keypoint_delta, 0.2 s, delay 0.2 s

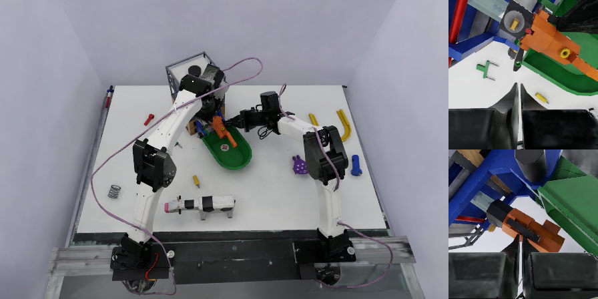R 31 856 644, -85 46 26, 15 68 -72, 0. L -53 799 604, 7 91 40, 89 12 -45, 0. Camera 981, 2 86 52, 100 -2 0

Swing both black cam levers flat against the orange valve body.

R500508502503504502503503501 L468507518522500486530499496
